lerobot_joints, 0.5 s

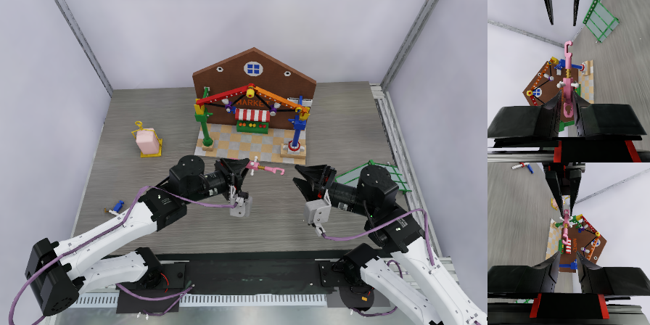R joints 30 32 41 -22 -35 -71, 187 -118 291, 41 89 -18, 48 -4 88, 34. L joints -50 60 43 2 15 70, 235 11 261, 40 -88 -24, -46 3 -89, 20. Camera -162 7 966, 50 1 -87, -1 -100 -2
{"right_j1.pos": 29.8, "right_j2.pos": 31.8, "right_j3.pos": 41.1, "right_j4.pos": -21.7, "right_j5.pos": -34.7, "right_j6.pos": -70.9, "right_grip.pos": 39, "left_j1.pos": -50.4, "left_j2.pos": 59.9, "left_j3.pos": 43.4, "left_j4.pos": 2.1, "left_j5.pos": 15.3, "left_j6.pos": 70.3, "left_grip.pos": 23}

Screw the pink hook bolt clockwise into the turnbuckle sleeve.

{"right_j1.pos": 25.1, "right_j2.pos": 38.0, "right_j3.pos": 45.8, "right_j4.pos": -24.1, "right_j5.pos": -41.4, "right_j6.pos": -49.8, "right_grip.pos": 37, "left_j1.pos": -50.4, "left_j2.pos": 59.9, "left_j3.pos": 43.4, "left_j4.pos": 2.1, "left_j5.pos": 15.3, "left_j6.pos": 70.3, "left_grip.pos": 0}
